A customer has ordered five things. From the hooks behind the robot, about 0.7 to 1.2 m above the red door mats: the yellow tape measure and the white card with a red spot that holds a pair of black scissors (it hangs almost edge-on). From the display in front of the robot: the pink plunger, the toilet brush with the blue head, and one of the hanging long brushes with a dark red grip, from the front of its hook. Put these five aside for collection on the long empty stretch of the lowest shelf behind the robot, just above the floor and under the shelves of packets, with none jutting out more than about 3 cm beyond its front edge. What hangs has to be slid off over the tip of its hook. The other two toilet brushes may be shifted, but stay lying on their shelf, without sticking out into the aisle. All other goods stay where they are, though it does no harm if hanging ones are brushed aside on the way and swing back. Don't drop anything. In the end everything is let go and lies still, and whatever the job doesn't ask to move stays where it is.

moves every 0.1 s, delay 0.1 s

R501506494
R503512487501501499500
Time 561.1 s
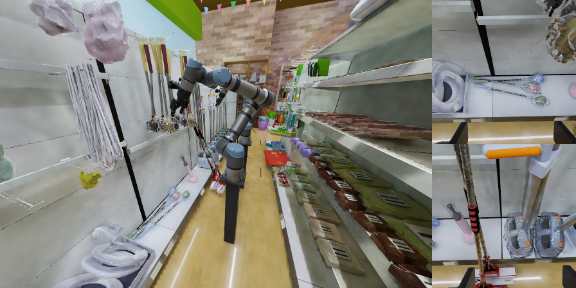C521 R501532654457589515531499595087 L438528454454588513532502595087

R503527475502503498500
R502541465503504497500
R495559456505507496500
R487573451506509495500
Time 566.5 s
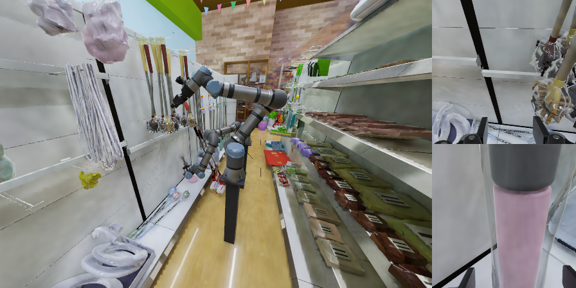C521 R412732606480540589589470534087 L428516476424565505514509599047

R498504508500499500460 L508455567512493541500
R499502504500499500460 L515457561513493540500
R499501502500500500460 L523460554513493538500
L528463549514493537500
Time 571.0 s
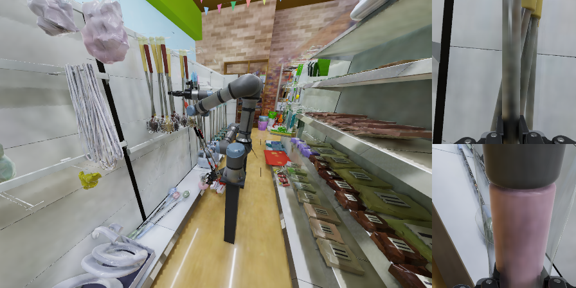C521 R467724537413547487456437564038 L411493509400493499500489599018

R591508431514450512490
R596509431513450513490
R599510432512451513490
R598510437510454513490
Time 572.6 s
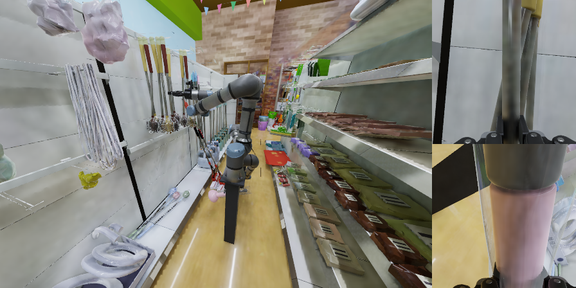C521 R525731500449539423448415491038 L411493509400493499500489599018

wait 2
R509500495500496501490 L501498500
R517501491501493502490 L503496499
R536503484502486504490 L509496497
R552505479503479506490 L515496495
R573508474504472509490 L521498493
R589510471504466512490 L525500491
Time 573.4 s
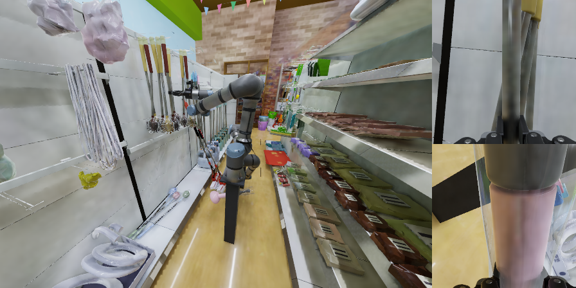C521 R532731496456539419452414485038 L413492509400493499500489599018

R601510470504462514490 L527500491
R608510471504459515490 L528500490
R613509475503458516490 L527499491
R615509478503458516490 L526498491
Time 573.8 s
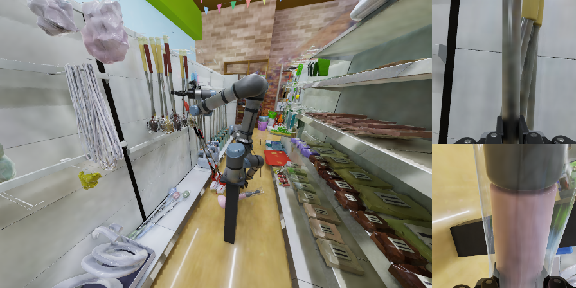C521 R555733489478539410468410469038 L419492507400493499500489599018

R617508482502458516490 L524498492
R618508485501458517490 L523497492
R618508489500458517490 L523498492
R619507491499459517490 L523498492
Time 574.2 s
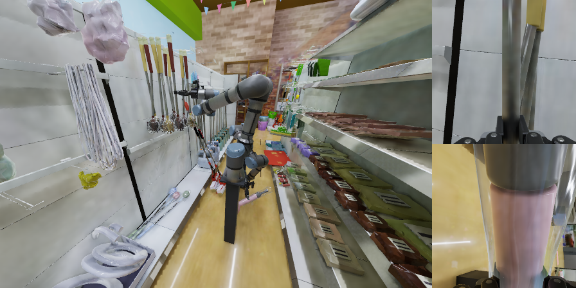C521 R583735484505539408493408460038 L424492505400493499500489599018

R620506494498459517490 L523499492
R620506496497459517490 L523499492
R620506499496460517490 L523500492
R619506501496460517490 L523500492
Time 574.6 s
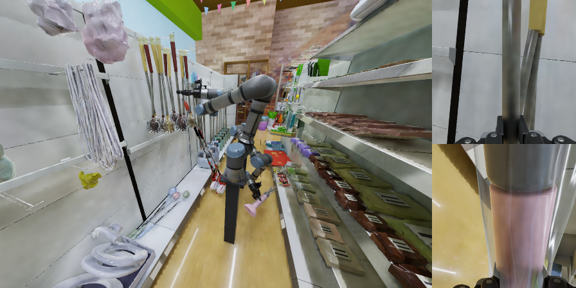C521 R611737483530541414520409464038 L430491503400493499500489599018

R619506504496460517490 L529500490
R619506506495461517490 L535500488
R619507508495461516490 L542501486
R619507509495462515490 L546501484
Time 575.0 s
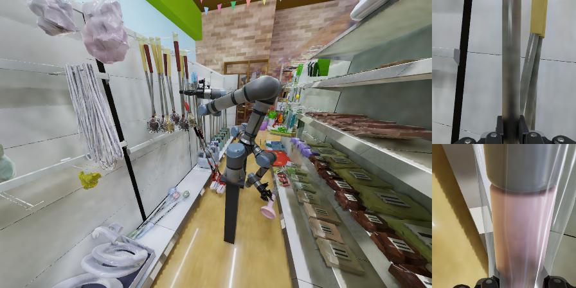C521 R640739483551544426543413477038 L436491501400493499500489599018

R615509506496466513490 L542501486
R612510504496471512490 L535501488
R605512498497478509490 L524501491
R600514494498484506490 L515501494
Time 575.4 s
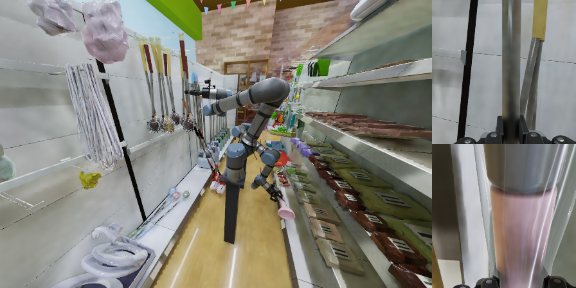C521 R667741485565549441557418495038 L446491498400493499500489599018

R595517488498490504490 L509501497
R592519483499494502490 L505501498
R589521480499497501490 L503500499
R587524479
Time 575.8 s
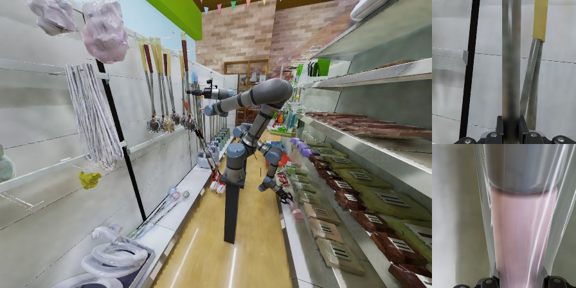C521 R691745483569550447560420503038 L449492497400493499500489599018

R584524479
R582524479
R572523481
R563522483
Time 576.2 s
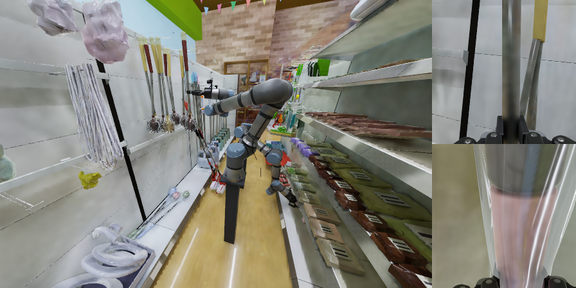C521 R712750478569550448561421504038 L449492497400493499500489599018

R547521488
R535521491
R523520494
R515519496
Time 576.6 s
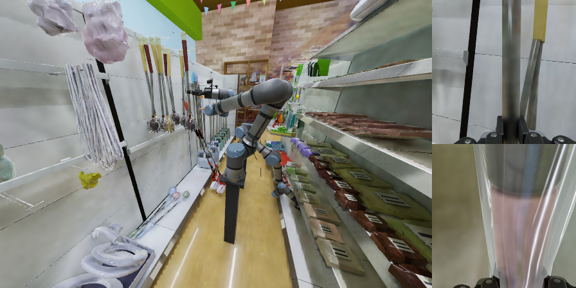C521 R724755474569550448561421504038 L449491497400493499500489599018

R509514498
R505510499
R502506500
R500504500
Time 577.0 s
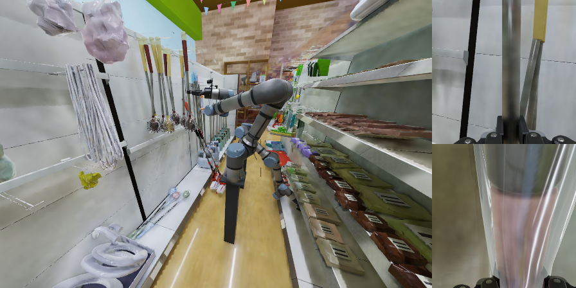C521 R728758474569550448561421504038 L449492497400493499500489599018

R499503501
R498503501
R498502501
R498502501
R498502501
R498502501
R498502501
R499502500
R499502500
R499502500
R499502500
R499502500500500500515 L501507505500501500490
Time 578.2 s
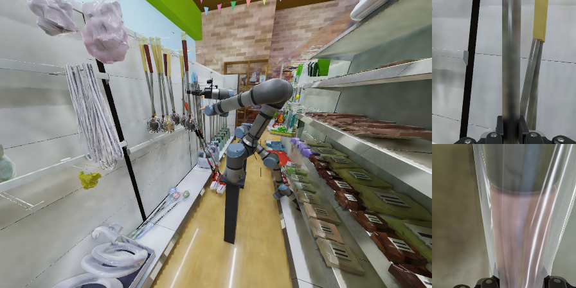C521 R728759474569550448561421504038 L449492497400493499500489599018

R499502500500500500515 L503515510499503500490
R499501500500500500515 L508532522499506499490
R499501500501500500515 L513548532498509499490
R499500500500500500512 L519566545497513498490
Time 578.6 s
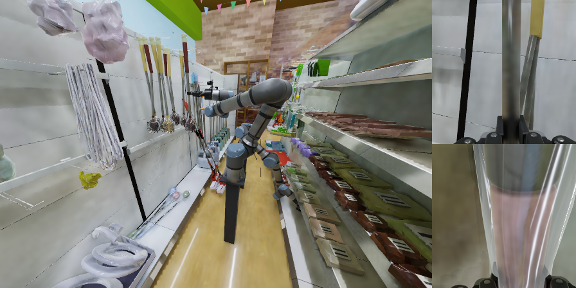C521 R728759474569550448561421503047 L450495499400493501502489599018

L524579553497515498490
R495494504 L529587559497517497490
R490488508 L533592562497519496490
R479479514 L537594562498520496490
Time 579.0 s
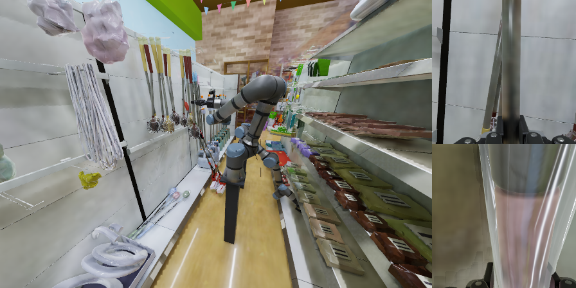C521 R727760474569551448561421503052 L455512511401495513514491599018

R469472519 L540595562498521495490
R452466520 L543596561499521495490
R438462518 L546596560499522494490
R421458514499500500505 L547596559499522493490
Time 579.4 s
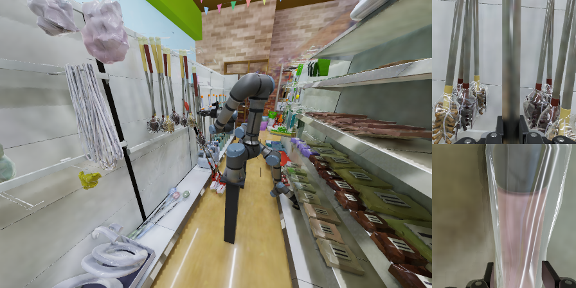C521 R719755478569551448561421503052 L463535527405499530530492595018

R410455510499500500505 L549596558499523493490
R402453509500500499508 L549596557499523492490
R397452509501501498508 L549597555499523492490
R397449515504503496505 L549598554499523491490
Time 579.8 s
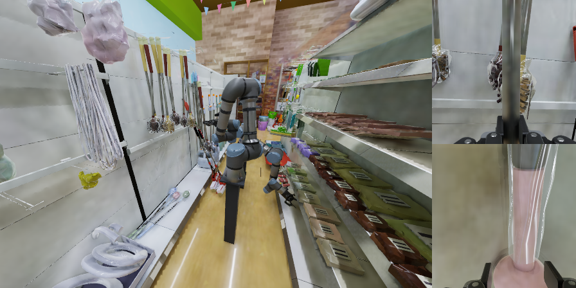C521 R698746481569551448561421503057 L474558541412505547547490588018

R399447521506505494505 L548599553499523490490
R409441526508506492500 L547601551500524489490
R418436529510508491500 L545602551500524489490
R431428528512509490500 L542604548500524488490
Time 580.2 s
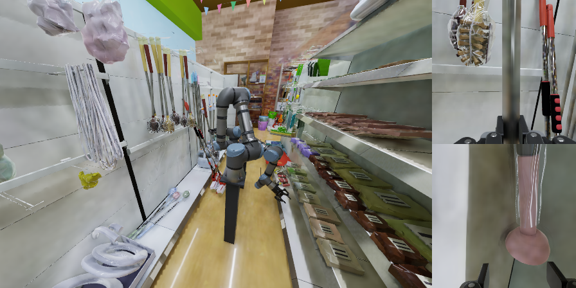C521 R674734485569551448558419497062 L485582555423512563562486577018

R441422526513509490500 L540605546501524488490
R452412522515509490505 L539607543501523487490
R461405519516509490505 L537609539501523486490
R471396516516509489508 L538610533502523485490
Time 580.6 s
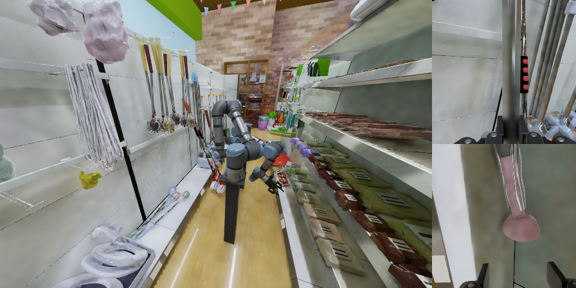C521 R659717492569551449551415483062 L495607567439518577574479564018

R479390513516509489507 L539612529502522484490
R487385511516509488505 L542612522503522483490
R493382510516509488505 L544612517503522483490
R500381510516508487500 L550610509503521482490
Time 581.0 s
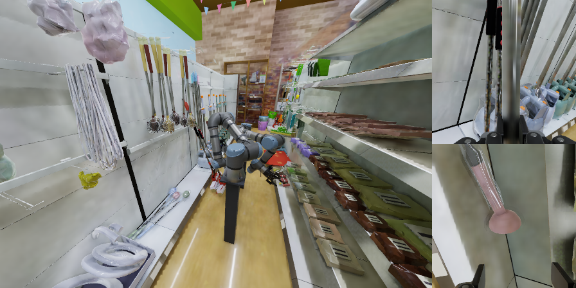C521 R653692495569552451542415468070 L504633575457523587581468548018

R504380511515507486500 L554608504503521481490
R509381513514506485500 L561604497502520480490
R512381515513505484500 L566601492502519479490
R515381518512503483506 L573595486501518479490
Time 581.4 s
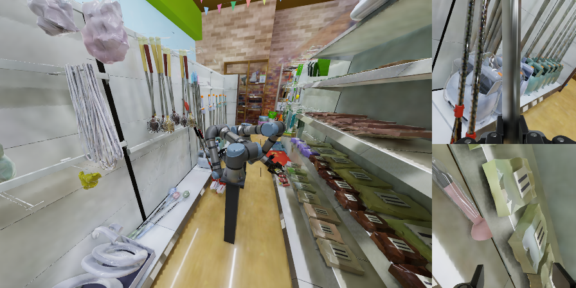C521 R654664497572551453530416455072 L516659577477526594583454533018

R518382520511502482506 L579590482500517478490
R520383523511500480507 L581581479499516479490
R521384525510499479507 L581573477498514480490
R521390527509498479500 L573560477497512483490
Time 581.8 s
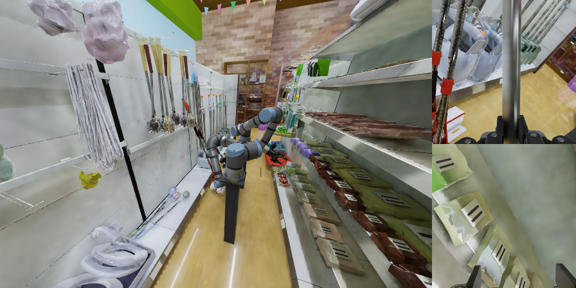C521 R658636502578545456516418446077 L534681574496528596577440521018

R521396528508497480500 L564550478497510485490
R519410526506497482500 L551537482497508488490
R517421524505496485500 L540528485498506491490
R513439520504497488500 L526518490498504494490
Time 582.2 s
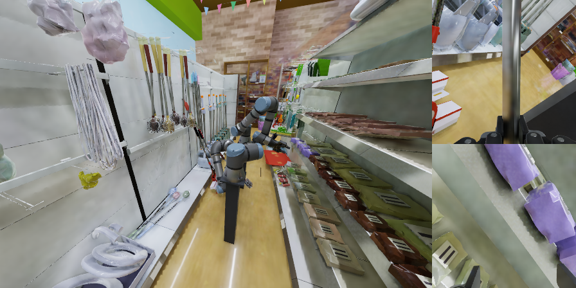C521 R663611508585534460504420440079 L550694569508529595570430516018

R510453516503497491500 L516511494499502496490
R507469511502498494500 L509506497
R504481507501499496500 L505503498
R502489505 L502502499
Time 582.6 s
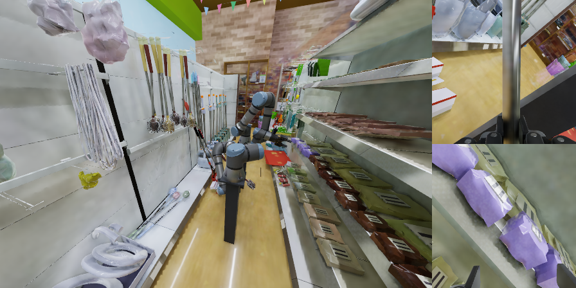C521 R666599512589528463499422437079 L555697567511530595567428515018

R501494503
R501496502
R501496501
R500497501
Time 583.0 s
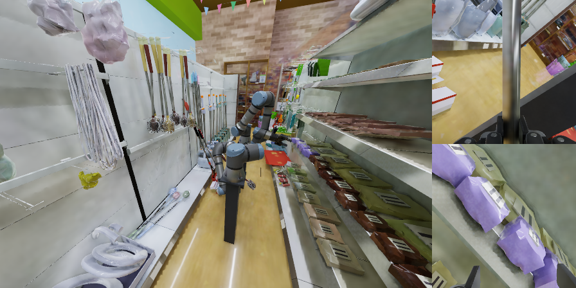C521 R666598512589527463498423437079 L555697567512530595567427515018

R500497501
R500497501
R500497501
R500497501
R500497501
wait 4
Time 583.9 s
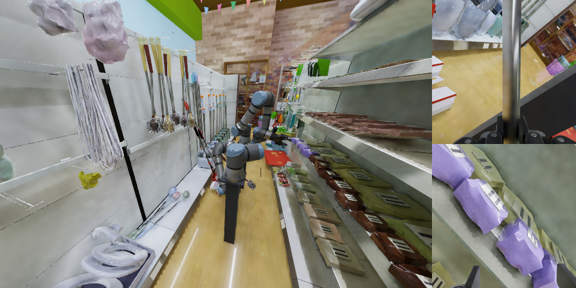C521 R666597513589527463498422437079 L555697567512530595567427515018

hold
R502492503500499498500 L508505497499501499490
R505484506501498497500 L515509494499502497490
R510464515502496492500 L533519486497504494490
R514448522503495489500 L548528480495506491490
R519429533505492485500 L566537470493509488490
R522415542505490482500 L580543462491511485490
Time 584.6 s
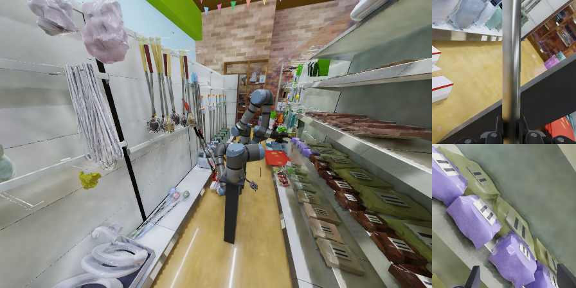C521 R668590515591522466495423436079 L562701564516531594564425514018

R525407551506488480500 L588545453489512485490
R527402557506486479500 L593545447488513485490
R528402563507484479500 L595543441487514486490
R528403567507483479500 L595541436486515488490
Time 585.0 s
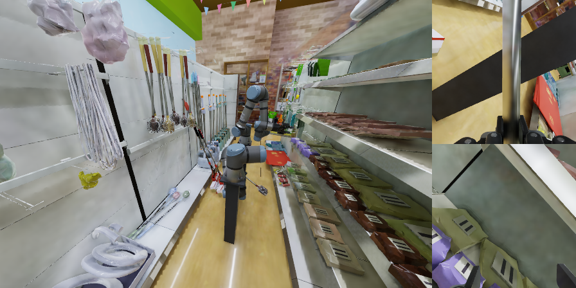C521 R674568527597509475489428432079 L583712554529536589556418515018

R529406572507481480500 L594537431485516490490
R530409575508481480500 L592535427485517492490
R531413580508480481500 L589531422484519494490
R533417583509479482500 L587528418484520496490
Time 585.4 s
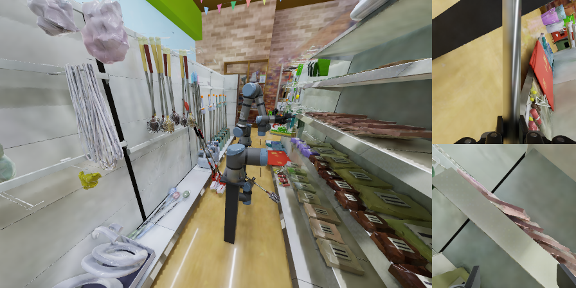C521 R681545544599493490488434426079 L606721539544543579550415518018

R536423586511479483500 L583526412484522498490
R539428589512479484500 L579524408485524500490
R543436592514479486500 L573521404485526502490
R545442595515480487500 L568520400486528503490
